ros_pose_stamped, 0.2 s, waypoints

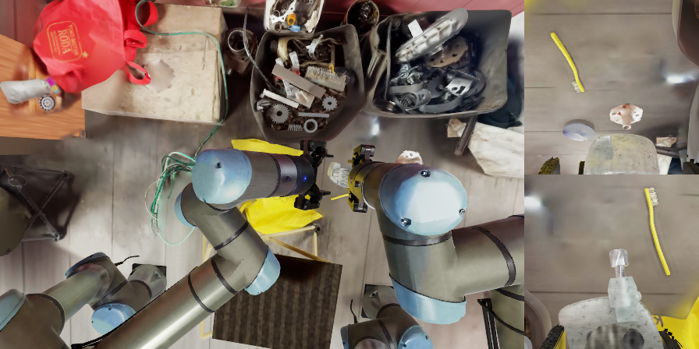R 521 -188 308, 0 -11 -99, -100 0 0, 61. L 521 -119 342, 0 -68 -73, 100 0 0, 80. Camera 560 18 864, -10 3 -99, 8 -100 -3
right_pose: {position: {x: 0.5205, y: -0.1880, z: 0.3080}, orientation: {x: 0.706, y: -0.706, z: 0.036, w: 0.039}}
right_gripper: {position: 0.0614}
left_pose: {position: {x: 0.5206, y: -0.1194, z: 0.3415}, orientation: {x: 0.660, y: 0.657, z: -0.258, w: 0.257}}
left_gripper: {position: 0.0799}

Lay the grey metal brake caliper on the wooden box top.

right_pose: {position: {x: 0.5205, y: -0.1880, z: 0.3080}, orientation: {x: 0.706, y: -0.706, z: 0.036, w: 0.038}}
right_gripper: {position: 0.0214}
left_pose: {position: {x: 0.5213, y: -0.1300, z: 0.3316}, orientation: {x: 0.660, y: 0.657, z: -0.258, w: 0.258}}
left_gripper: {position: 0.0802}
